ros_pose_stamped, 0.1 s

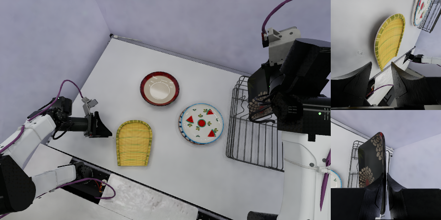R 505 -266 350, 84 -23 -50, 14 -79 60, 6. L 198 274 76, 37 -69 -62, 17 -61 77, 45. Camera 159 -21 748, 32 12 -94, 33 -94 -1
right_pose: {position: {x: 0.5052, y: -0.2662, z: 0.3498}, orientation: {x: 0.838, y: 0.215, z: 0.437, w: 0.246}}
right_gripper: {position: 0.0064}
left_pose: {position: {x: 0.1983, y: 0.2736, z: 0.0757}, orientation: {x: 0.887, y: 0.157, z: 0.135, w: 0.413}}
left_gripper: {position: 0.0453}

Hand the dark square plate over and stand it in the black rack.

right_pose: {position: {x: 0.5184, y: -0.3164, z: 0.3415}, orientation: {x: 0.817, y: 0.227, z: 0.385, w: 0.366}}
right_gripper: {position: 0.0000}
left_pose: {position: {x: 0.1746, y: 0.2638, z: 0.0674}, orientation: {x: 0.878, y: 0.189, z: 0.080, w: 0.432}}
left_gripper: {position: 0.0456}
